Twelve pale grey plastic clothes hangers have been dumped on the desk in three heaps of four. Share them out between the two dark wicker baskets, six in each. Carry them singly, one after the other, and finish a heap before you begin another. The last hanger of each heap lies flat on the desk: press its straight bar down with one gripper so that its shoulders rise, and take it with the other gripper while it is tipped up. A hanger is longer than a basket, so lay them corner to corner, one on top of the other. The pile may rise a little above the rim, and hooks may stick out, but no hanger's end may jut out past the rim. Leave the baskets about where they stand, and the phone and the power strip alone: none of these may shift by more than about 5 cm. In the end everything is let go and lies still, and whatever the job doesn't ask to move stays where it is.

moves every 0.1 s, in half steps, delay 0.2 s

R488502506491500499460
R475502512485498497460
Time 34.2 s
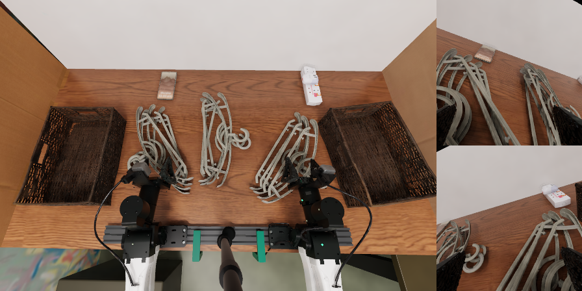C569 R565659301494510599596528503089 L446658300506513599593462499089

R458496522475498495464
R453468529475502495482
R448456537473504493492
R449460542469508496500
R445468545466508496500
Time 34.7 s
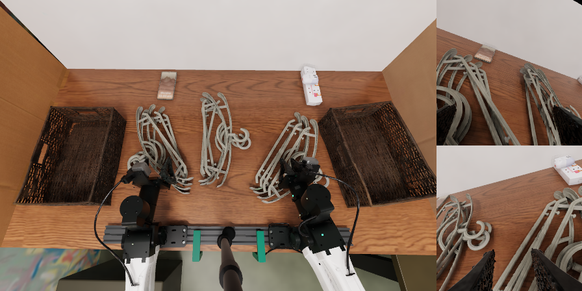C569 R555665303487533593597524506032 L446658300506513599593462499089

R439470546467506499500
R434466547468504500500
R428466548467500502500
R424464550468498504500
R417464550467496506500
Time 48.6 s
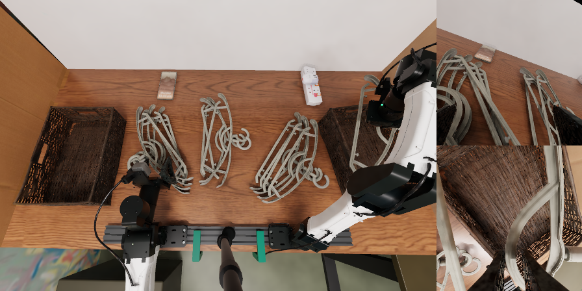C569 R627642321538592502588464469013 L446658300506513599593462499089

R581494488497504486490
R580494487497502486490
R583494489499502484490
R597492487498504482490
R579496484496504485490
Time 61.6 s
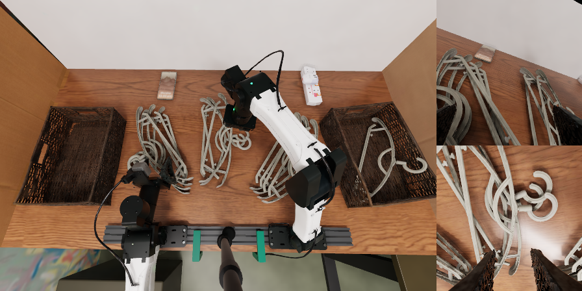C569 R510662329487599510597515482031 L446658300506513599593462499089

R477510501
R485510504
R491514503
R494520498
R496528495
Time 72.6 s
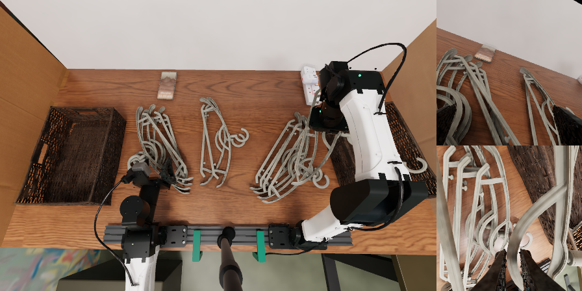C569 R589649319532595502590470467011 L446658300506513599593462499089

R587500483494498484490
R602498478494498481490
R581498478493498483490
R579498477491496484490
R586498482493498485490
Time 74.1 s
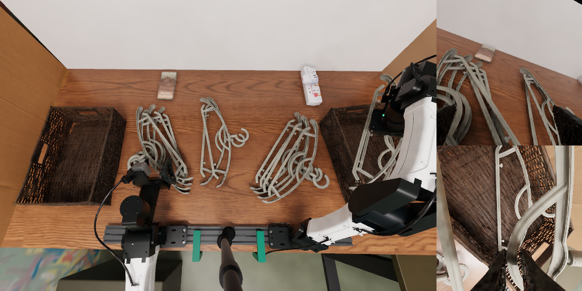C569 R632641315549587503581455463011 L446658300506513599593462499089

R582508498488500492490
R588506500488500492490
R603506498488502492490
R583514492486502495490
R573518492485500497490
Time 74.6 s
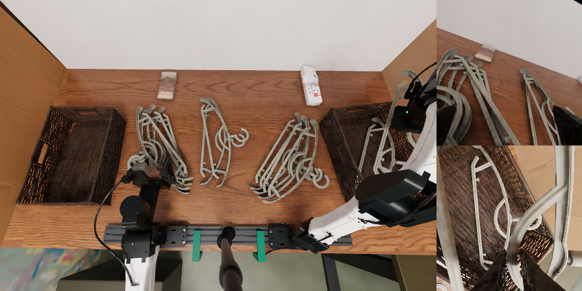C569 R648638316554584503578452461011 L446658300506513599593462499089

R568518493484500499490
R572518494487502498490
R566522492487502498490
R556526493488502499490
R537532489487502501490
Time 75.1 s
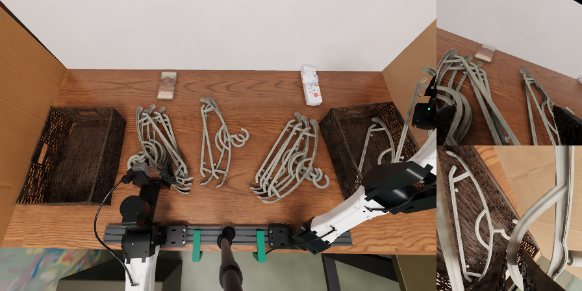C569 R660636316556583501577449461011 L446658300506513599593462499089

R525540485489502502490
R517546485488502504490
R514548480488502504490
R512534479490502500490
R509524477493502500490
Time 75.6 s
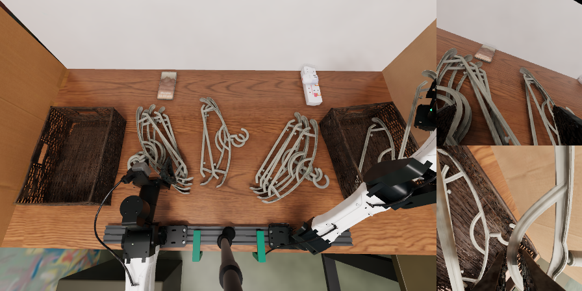C569 R662641317554584499578449463011 L446658300506513599593462499089

R509508477495502497490
R509498477
R510498478
R512500479
R514502480495502497490
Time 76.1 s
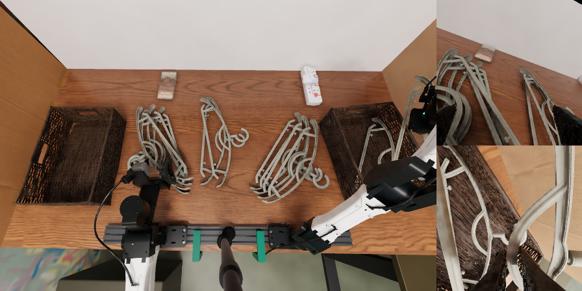C569 R662644316554584498578450463011 L446658300506513599593462499089

R514502480495502497490
R514502480495502497490
R510500482
R505498489
R503496495
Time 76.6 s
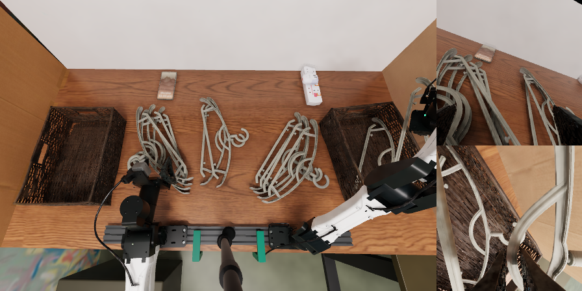C569 R663644315554584497578449463011 L446658300506513599593462499089

hold
hold
hold
hold
R495520494499500502490
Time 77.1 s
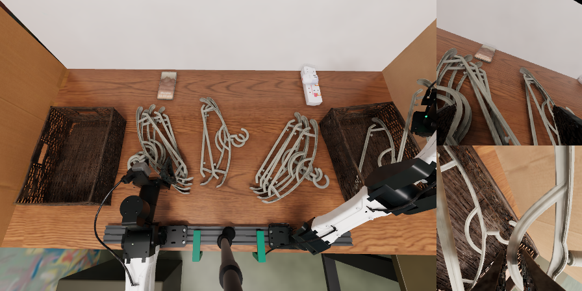C569 R663644313555583496577448464011 L446658300506513599593462499089

R489540488
R482562477
R478572475497498505490
R476576471497498505490
R475576473498498506490
R475578473498498506490
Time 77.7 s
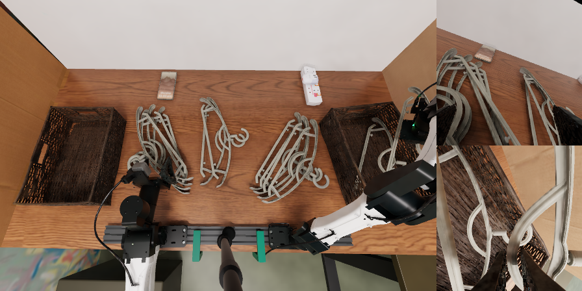C569 R661653311556583496577447464011 L446658300506513599593462499089

R475576476498498506490
R480554484498498506490
R484550491494498508490
R488548496492500509490
R491550496490500508490
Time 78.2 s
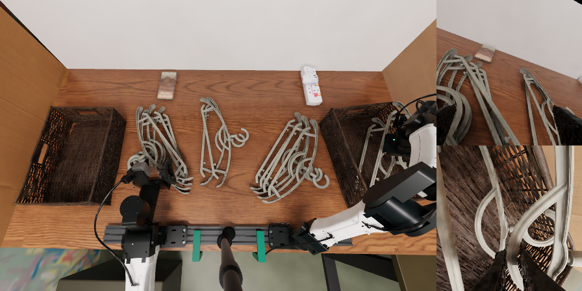C569 R658667306555584496577448464011 L446658300506513599593462499089

R493558500486500510490
R493564503482498512490
R495568504479498512490
R497562505480498511490
R498546506484500509490
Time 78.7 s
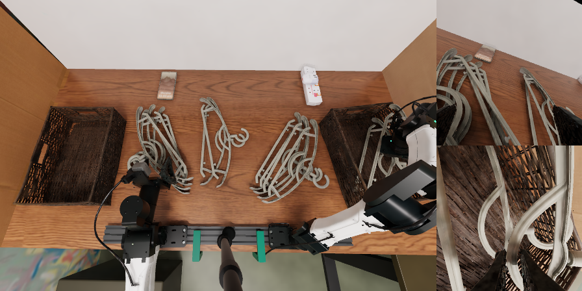C569 R658672305553585493578448465011 L446658300506513599593462499089

R500538507485500507490
R502540508485500507490
R502540508485498507490
R502540508487498505490
R502534508488500504490
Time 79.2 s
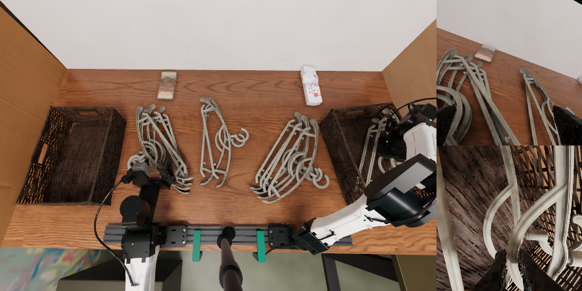C569 R658675305550586489580450467011 L446658300506513599593462499089

R500530507488500504490
R500528507491500503490
R498526506492500502490
R498524506492500502490
R498526506492500502490
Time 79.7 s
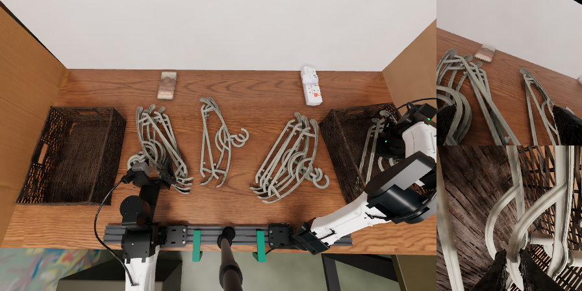C569 R658677306549586487581450469011 L446658300506513599593462499089

R498522506493500503490
R497514505
R497504505
R498500503
R498500503
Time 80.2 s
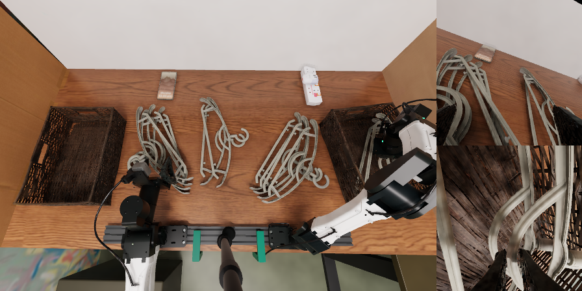C569 R658680306549586484581449471011 L446658300506513599593462499089

R498500503
R498500503
R499500504
hold
hold
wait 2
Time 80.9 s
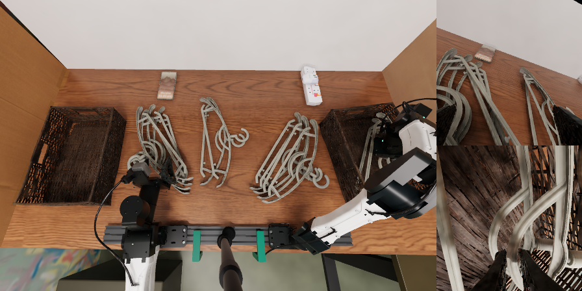C569 R658680306549586484581449471011 L446658300506513599593462499089

R499502502502498501522
R499502502502498501522
R497502501502500501516
R500500500
hold
hold
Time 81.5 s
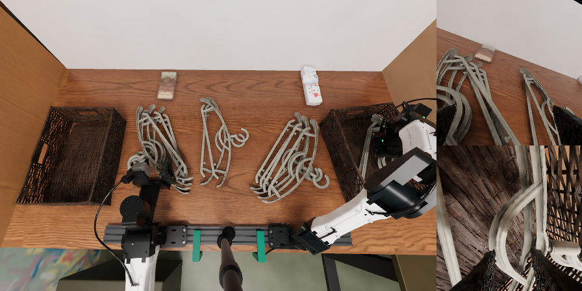C569 R658680307548586484581449471031 L446658300506513599593462499089

L510502507493500503460
L521502512486500503460
L534502521474496506463
L536488529472492509481
L537482538469486510491
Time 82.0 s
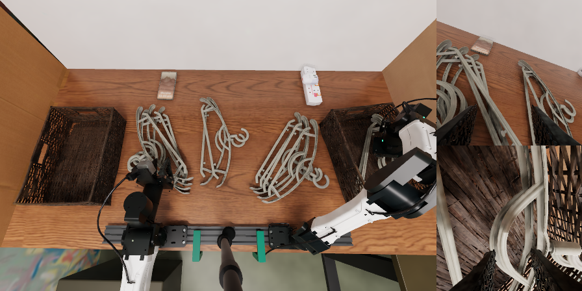C569 R658680307548586484581450471031 L450662301510521597593464498046

L536484542466482511500
R493486500 L540484545464480509500
R486474503 L541484546464482509500
R478446507 L546482546467482506500
R475416515 L551482545467486506500
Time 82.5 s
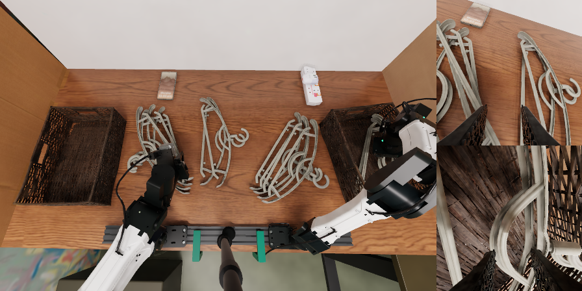C569 R658680306547587484581450471031 L462663308507551586596475507032

R469398517507496497500 L551480542472488502500
R460392512507494500500 L549480541474490502500
R458398508507494500500 L543484537480490501500
R444416503510490507500 L545486536479492502500
R427438496510484514500 L549488534474494502500
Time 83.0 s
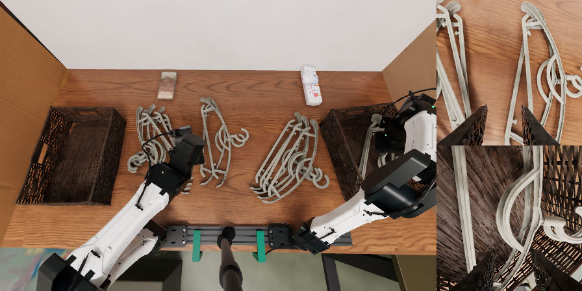C569 R650667307543588481585453475031 L473664315498575566598487518032

R427452493507484517500 L548488533477494501500
R419462488504480522500 L552490534477496498500
R410474482501476527500 L557492534473496501500
R418480482502476526500 L553494532477496498500
R415478482505474525500 L558496533477498498500
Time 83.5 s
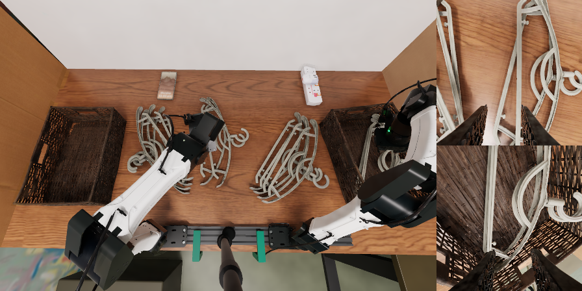C569 R639659306535593487590462480031 L480663320492586551598497521032

R407476480505472528500 L557496530473498501500
R413478481503474527500 L554498530476498500500
R410478482503474527500 L556502531474498499500
R409480481505472528500 L557502530470496501500
R413482479505474525500 L556504531476496500500
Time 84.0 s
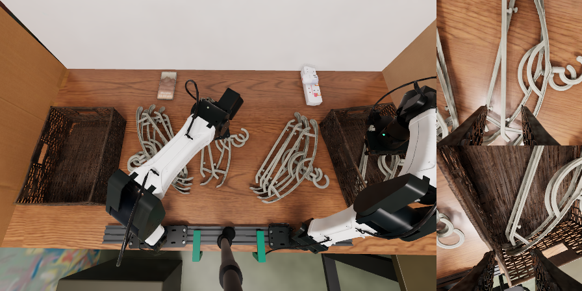C569 R624655303521598493597479493031 L490662326487595529597507522032

R420480481507476525500 L549514527478496500500
R429482483505478521500 L538516519481498499500
R435486484504480519500 L534516518486498500500
R443488485503482517500 L527518514487498501500
R454492485504486512500 L520516509490498500500
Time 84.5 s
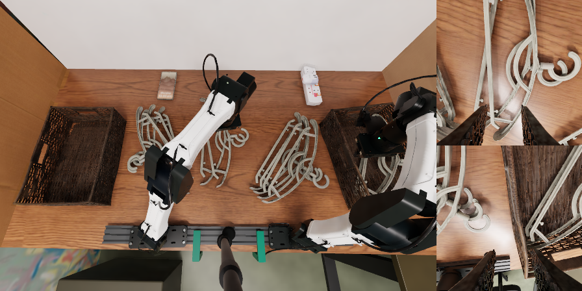C569 R613652300509599497600491503031 L498663331485598514597512521032

R461492485503488509500 L513520506493498500500
R466492486503488509500 L508522503
R466492486502490508500 L503524502
R467494484500490510500 L501528498495498504500
R467494484500490510500 L498532496492498504500
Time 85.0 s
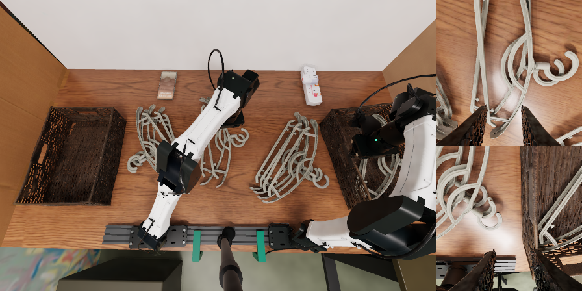C569 R607651300504600500600496509031 L500665333485598510597513520032

R467494484502490508500 L498538496492498504500
R471494485501490506500 L498536496492498504500
R476494486501492506500 L499532494492498504500
R480496486499494504500 L499526494492498504500
R482496487499494504500 L499524494495498504500
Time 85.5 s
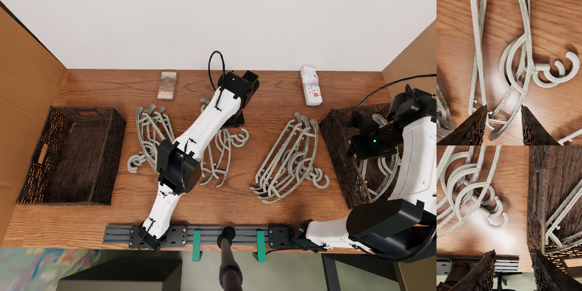C569 R605651299501600500599499511031 L500667333484598509597514520032

R483496486499494504500 L499522494495498504500
R483496486499494504500 L499520494495498504500
R487496491 L498516496
R491498496 L498514496
R496502499 L499508497
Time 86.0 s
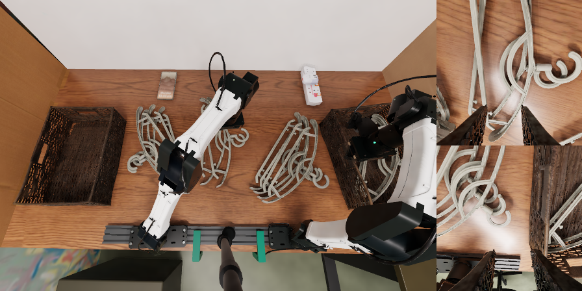C569 R603650298500600500599500513031 L500669333483598508597515521032

R498502499
hold
hold
hold
hold
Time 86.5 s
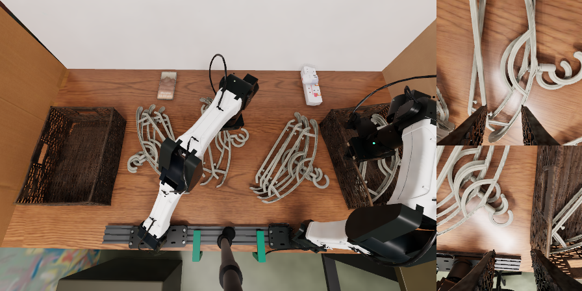C569 R602650298499600500599501514031 L500670332482598506596516521032

L499520504
L499542509499502497500
L493566507
L488568504
L486560503
L484534501
L486526503
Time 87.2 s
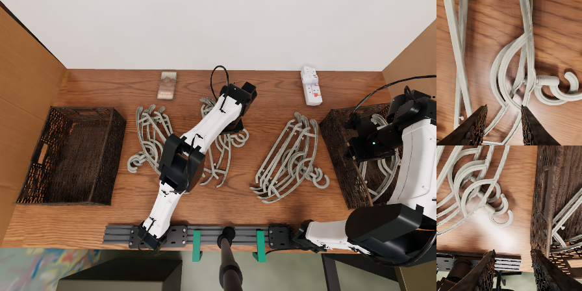C569 R602650298499600500599501514031 L500684334483598506596515521032

L488524504
L488524504
L488522504
L489514502
L489512502
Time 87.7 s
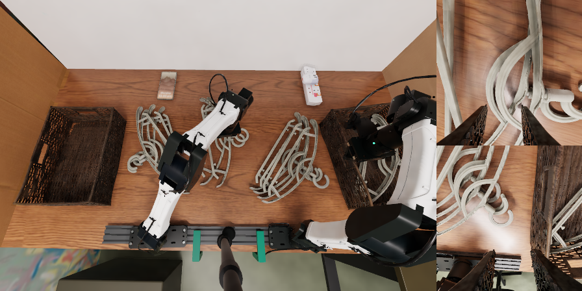C569 R602650298499600500599501514031 L499690334483598506597515521032

L491512503
L491516503
L489518502
L487520501
L489514502
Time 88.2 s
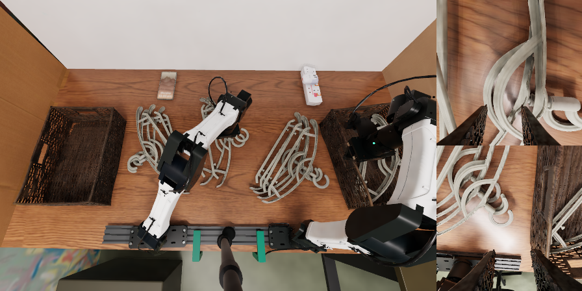C569 R602650298499600500599501514031 L499692335483598507597515521032

L490508500
L492506502
L492506502
L492506502
L492506502
L493504500
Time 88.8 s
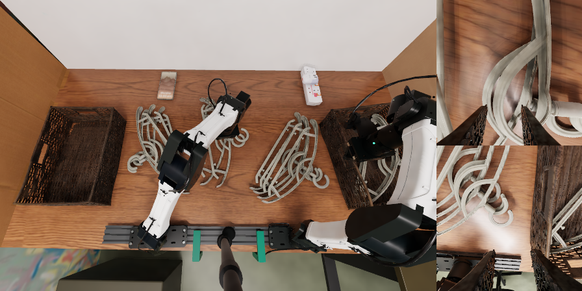C569 R602650298499600500599501514031 L498694335483598507597515521032

L496502499
hold
hold
hold
L502498501498500499468
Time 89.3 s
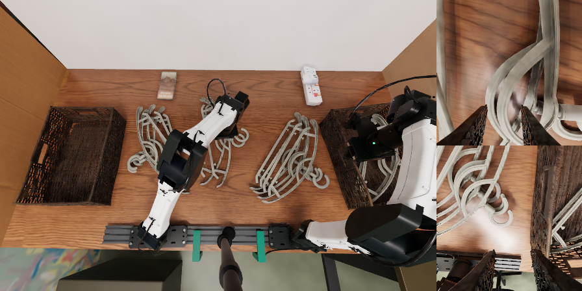C569 R602650298499600500599501514031 L497694334483598506597515520032

L502498501498500499468
L501498503500500500487
L502498504501500498487
L501498503500500500487
L502482501
L502464504
L504436505
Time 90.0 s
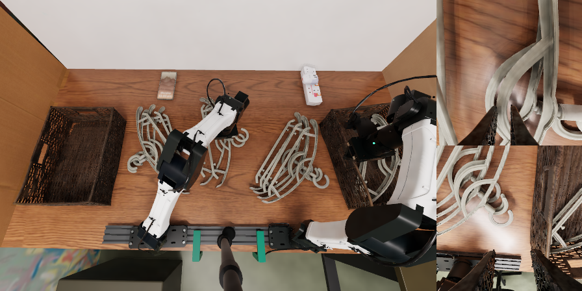C569 R602650298499600500599501514031 L497694334483598505597515520013

L505414511505500496490
L508402513508500496490
L508398513509500494490
L508410513511500495490
L506426512508500496490
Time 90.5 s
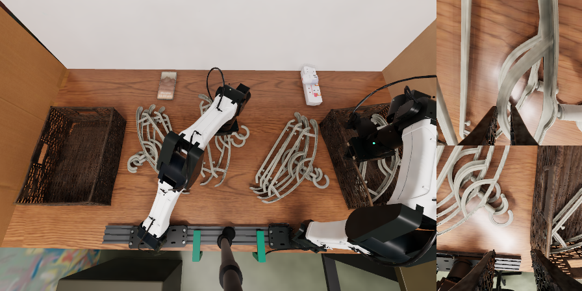C569 R602650298499600500599501514031 L497681334482598502597517520013

L503452509507500497490
L503474509507500497490
L502492504
L501492503
L501492503
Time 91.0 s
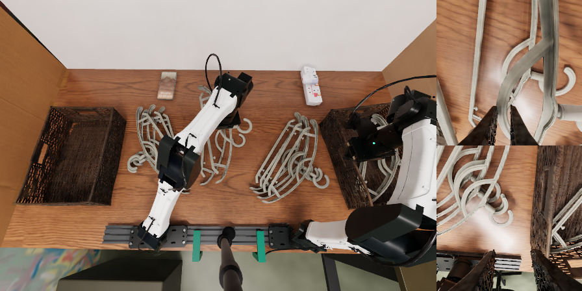C569 R602650298499600500599501514031 L498673335484599505597514520013

L502492501
L501492503
L501492503
L501492503
L501492503
L501494503
L501494503
L500496500
L500496500
L500496500
L500496500
L500496500
L500496500
L500496500
L501496498
L500496500
hold
L487492498503494499490
L473488496504486501490
L446482490506474502490
L425476489510462502490
L410472489513454502490
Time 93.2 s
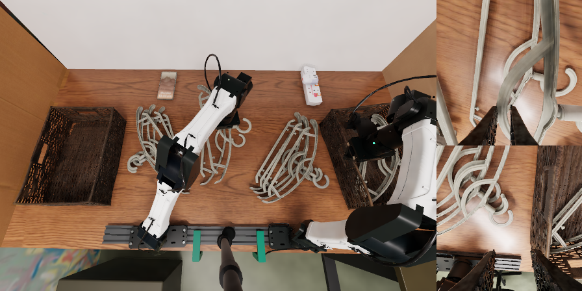C569 R602650298499600500599501514031 L495672334484598506596515523013

L406472488515450503490
L432482489510462502490
L433486488509462501490
L427490486510458502490
L437492486506466502490
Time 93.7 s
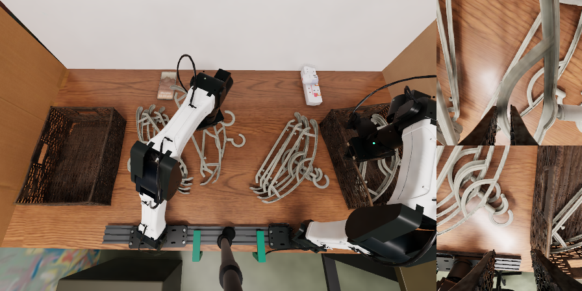C569 R602650298499600500599501514031 L481666334481598511587511548013

L431486487510462502490
L427486486513460499490
L440492485509466501490
L431486487510464500490
L427488486512460501490
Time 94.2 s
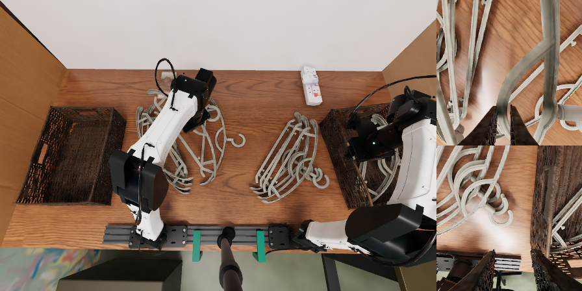C569 R602650298499600500599501514031 L469663332479597513576507565013

L438494484507466500490
L433490485510464500490
L428490484511460498490
L440494485507468500490
L434490486510464500490
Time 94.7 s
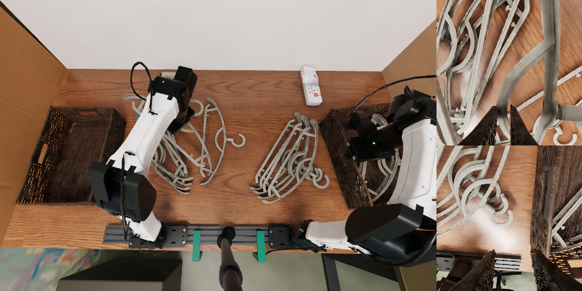C569 R602650298499600500599501514031 L457659331477596517560501580013

L431492484511462498490
L441498483508468498490
L434492483511466498490
L429492483512462496490
L441496483507468497490
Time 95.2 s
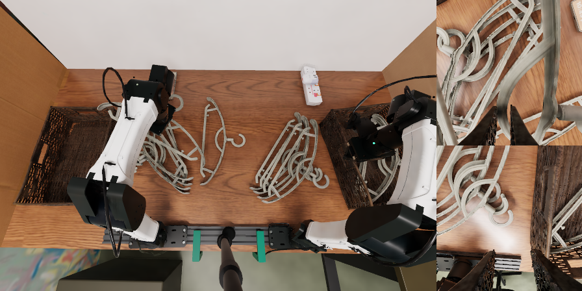C569 R602650298499600500599501514031 L443655330474594520540492591013

L439494482509466497490
L434496483511464495490
L444498483509468497490
L439494482511466495490
L436494483512464494490
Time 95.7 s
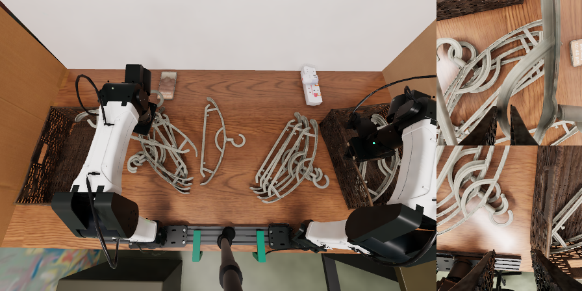C569 R602650298499600500599501514031 L431651328471593522521483596013

L445500484509470494490
L444500483510468492490
L438498484514466490490
L450502485511472491490
L448498484512470489490
